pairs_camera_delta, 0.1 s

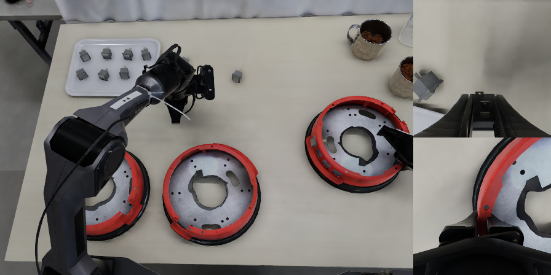R 445 59 809, 7 41 91, -74 -59 33, 9. L -77 -106 912, -7 10 99, 1 100 -10, 19. Camera 853, -7 -38 -92

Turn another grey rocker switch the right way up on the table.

R: position x=-1 y=+0 z=+6 rotation rx=+0.2 ry=+0.3 rz=+1.3 grip=-9 | L: position x=+1 y=+34 z=-8 rotation rx=-7.9 ry=-0.9 rz=+4.4 grip=-7
